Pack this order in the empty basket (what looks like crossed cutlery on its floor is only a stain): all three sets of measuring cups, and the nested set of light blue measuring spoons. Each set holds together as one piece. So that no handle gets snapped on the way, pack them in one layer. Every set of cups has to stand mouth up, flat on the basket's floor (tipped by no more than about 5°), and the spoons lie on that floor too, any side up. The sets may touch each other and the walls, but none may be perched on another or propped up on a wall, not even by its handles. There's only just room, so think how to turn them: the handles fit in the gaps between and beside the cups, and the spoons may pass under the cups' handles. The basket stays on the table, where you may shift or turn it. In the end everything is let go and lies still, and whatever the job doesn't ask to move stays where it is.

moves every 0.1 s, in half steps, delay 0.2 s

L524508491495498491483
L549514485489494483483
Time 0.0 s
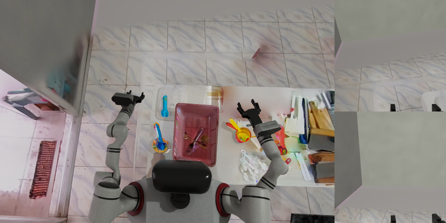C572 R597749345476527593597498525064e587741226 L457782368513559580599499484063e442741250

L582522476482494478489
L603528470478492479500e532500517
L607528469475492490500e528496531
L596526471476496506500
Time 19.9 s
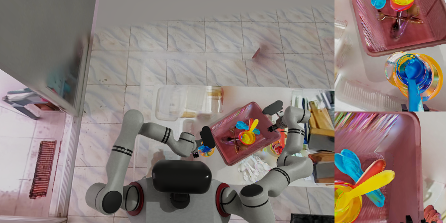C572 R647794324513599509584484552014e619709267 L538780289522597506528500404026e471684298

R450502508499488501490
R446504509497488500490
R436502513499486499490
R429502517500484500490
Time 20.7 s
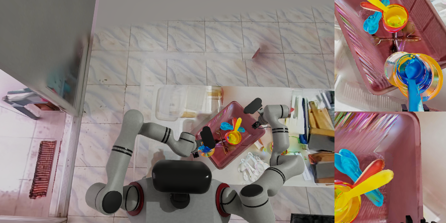C572 R624794329512599511573484567013e614715268 L538780289522597506525501403026e471684298

R421502518500484500490 L506500503500528500490
R423500517500484500490 L506502500500530500490
R427500513500484500490 L506500503499530501490
R432500511500484500490 L507500502497532500490
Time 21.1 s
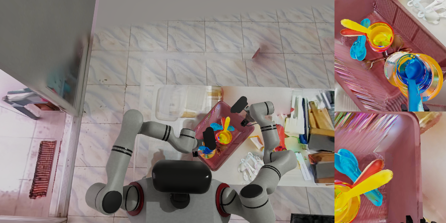C572 R608794333511599512564484575013e609717272 L539780290523597503506501400026e470685298

R440500512499488501490 L504502499497528500490
R446500512499490501490 L501502499499524501490
R456500508500492500490 L501502499499516501490
R463500504500492500490 L501502499499510501490
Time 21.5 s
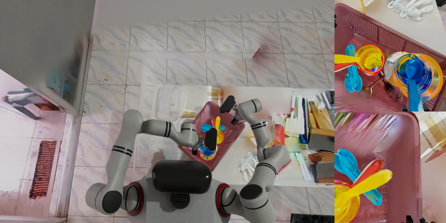C572 R595794336509599513556484581012e604718276 L541780291523597497483501401026e470686298

R477502502
R486506502 L500500497
R493504501500500500530
R497502500500500500530
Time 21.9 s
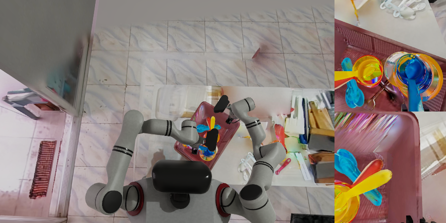C572 R589795337508599513553485584012e601718278 L541780291522597495476501403026e471686298

R499500499500500500525 L499500496
R499500499500500500507 L499500496
R500502497
hold
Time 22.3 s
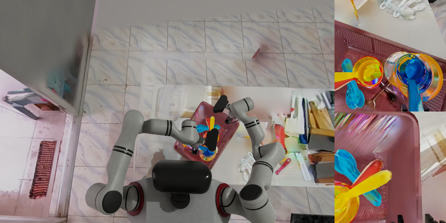C572 R588795337508599513552484584040e601718278 L541780291522597495476501403026e471686298

hold
R500478494
R499454493
R479450465497516503500
R457456436495530507500
R444480413491534508500
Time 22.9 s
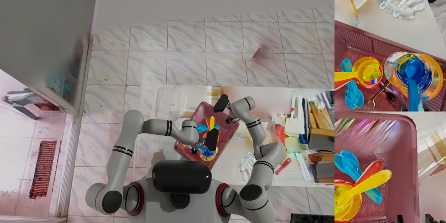C572 R587789336509599513555484582041e601718278 L541780291522597495476501403026e471686298

R443498406490536507500
R453510426491528505500
R469512449493518504500
R488508475496510501500
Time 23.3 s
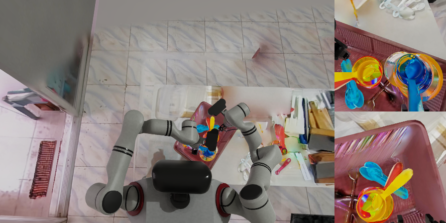C572 R577785320506600507574491566041e599722276 L541780291522597495476500403026e471686298

R496504490e507496499
R502502496e511494500
hold
hold
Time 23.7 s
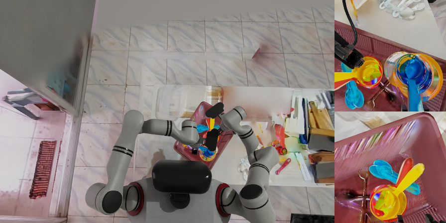C572 R574786315506600504578493562041e598724274 L541780291522597495476500403026e471686298

hold
R489516500 L500528497
R479534501 L500554494
R483546499 L497566497
R493552498 L499564501
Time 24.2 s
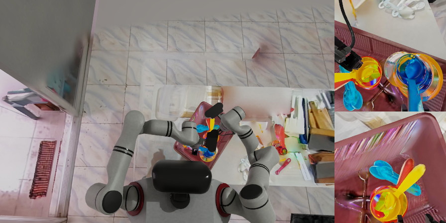C572 R572788316506600504578493562041e597724274 L541783290522597495476500403026e472688297

R501552499 L500560503
R501550499e503508486 L500554503
R503544500 L501546501
R504538499 L499542501
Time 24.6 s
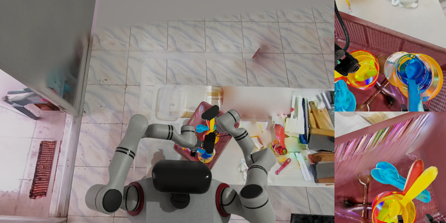C572 R571798316506600504578493562041e596727272 L541796290522597495476500403026e473696296

R504532499 L500534503
R503528500 L500528503
R503520500 L500520503
R501516499 L500516503
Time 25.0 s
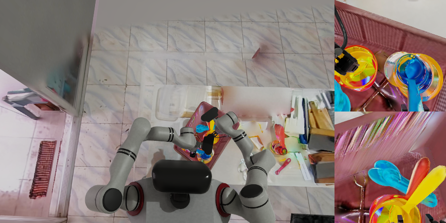C572 R571806316505600504578493562041e596728270 L541803290522597495476500403026e474700294

R500506497500500500460 L498508504500500500514
R500500497500500500460 L500500503500500500510
R501498499500500500472 L500498503500498500508
R503500497499500499477 L498500504
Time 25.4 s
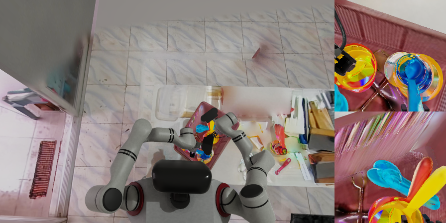C572 R571808316505600505578493562026e595729269 L541806290522597495476500403031e474702293

R503500497499500499477 L498500504
R501500499500500500477 L498500504
L498500504
L498500504
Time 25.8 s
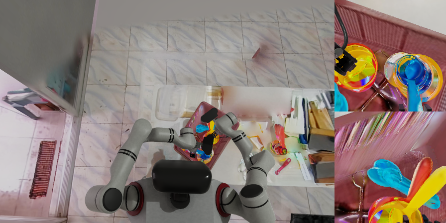C572 R571808316505600504578493562023e596729269 L541806290522597494477500403035e474702293

L498500504
L498500504
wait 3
R504496499500504500490 L499472501
R509492498 L499444501
R514494492500510500490 L496406504
R516496488500514500490 L484384506499496501500
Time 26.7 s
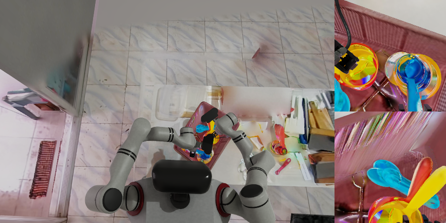C572 R572807316505600505579493561023e596729269 L541802290522597495477500403035e473699294

R516502488499512499490 L451394521500490503527
R516506491499510499490 L420414528498484504527
R510508493499506501490 L391450535498480507518
R504508496 L381476536498478507500
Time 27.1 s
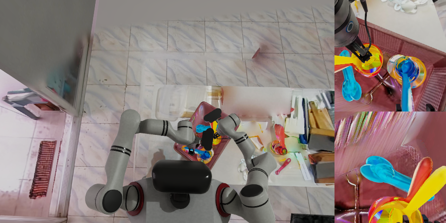C572 R575807314506600504583493555023e597730267 L534781292521598495481499402051e465687299

R501504499500502500514 L371494534497476508500
R499500499500500500510 L374500535495476507500
R496474498500500500508 L373502536495476507500e396500476
R496450496 L373502533498476507500e401498469
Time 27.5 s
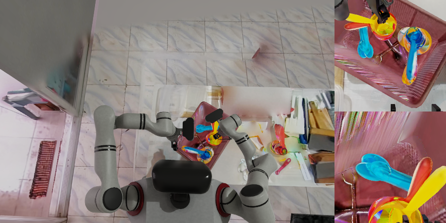C572 R576807314506600504584493553028e598730267 L511776299517598496496497400062e445681299

R481446504501488499500 L374502532498476507500
R469456507501478499500 L374504535498478507500
R450474514504448496526 L404506526498482504500
R444488519507424490526 L431508517499484501500
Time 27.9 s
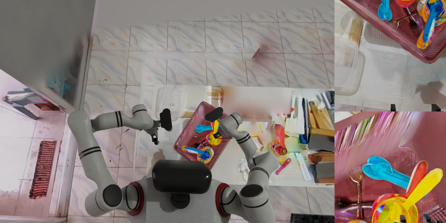C572 R574799314506600505582492557032e598728269 L485776306513599497512496401062e427679293

R438494522509416489516 L470506506497492500500
R438496524509416486500 L491502502
R440498523509418483500 L503500497
R438500524509418483500
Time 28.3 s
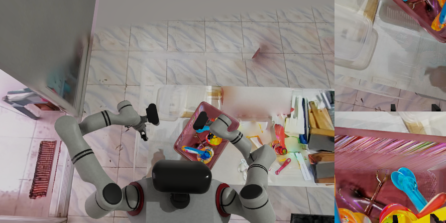C572 R563797318508599514540484590057e595725274 L473777310511599497520495402062e419678289

R451502518506436486500
R467504514506458489500
R486504508503480494500
R494502503501494499500
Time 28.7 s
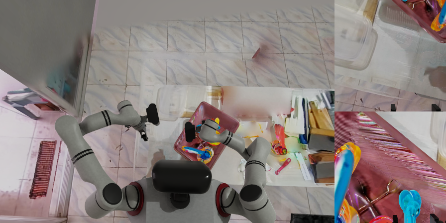C572 R552797321509597523488478597057e592722280 L473777310511599497520495402062e419678289

hold
hold
hold
hold
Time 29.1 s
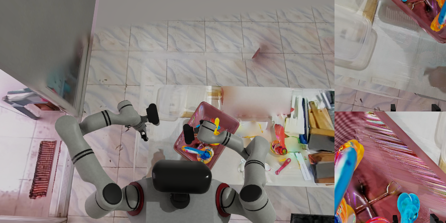C572 R551798322510596525483477596057e591722280 L473777310511599497520495402062e419678289

R494528505
R490556509
R491558505
R494548505
R497532506
R499520501
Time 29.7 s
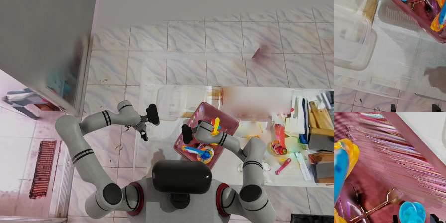C572 R550807324510596525482477596057e588724279 L473777310511599497520495402062e419678289

R499508499497500500460
R501500499499500499460
R499498499500500500460
R499498499500500500460
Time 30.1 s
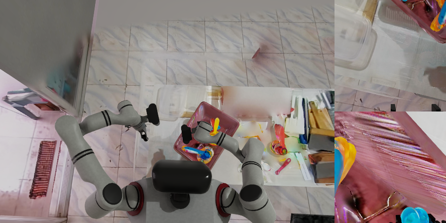C572 R550810324510596525482477596046e587725278 L473777310511599497520495402062e419678289

R501500499500502500460
hold
hold
hold
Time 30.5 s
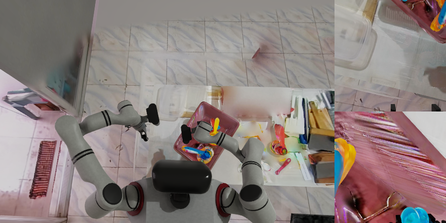C572 R549810325510596525482477596046e587725278 L473777310511599497520495402062e419678289

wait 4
R504496502500504500490
R507494502500508500490
R515494505500518500490
R522496509500524500490
R525498510500524500490
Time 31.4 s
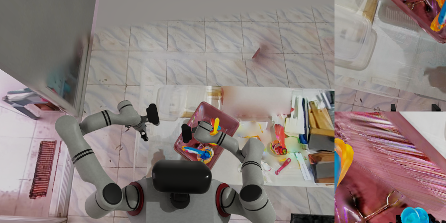C572 R551809324511596524488477597046e587725278 L473777310511599497520495402062e419678289

R525500510500522500490
R520504506499512499490
R513504505499506499490
R503504503
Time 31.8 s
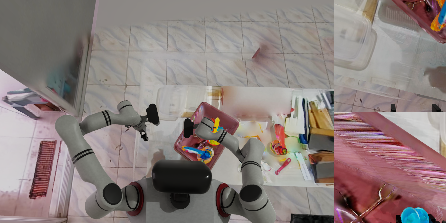C572 R556809326514597522504478597046e587725278 L473777310511599497520495402062e419678289

R497504503
R497502503501498501514
R499498501500498500509
R500476494500500500508
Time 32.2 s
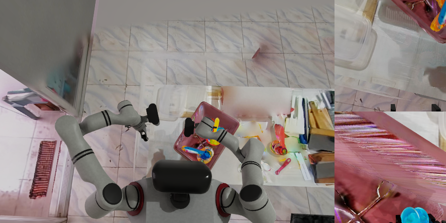C572 R557810326515597521505478597047e587725279 L473777310511599497520495402062e419678289

R500452489
R500440489e516478515
R503436489e513476518
R522422474500502500500
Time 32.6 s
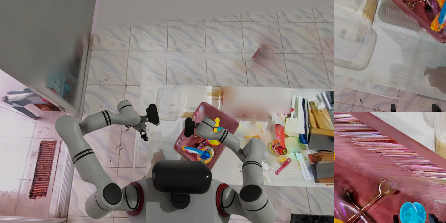C572 R556804324514597521506478597055e589724279 L473777310511599497520495402062e419678289

R541412459500508503500
R576438444497520506479
R597464437495528507479
R612488432494534508486
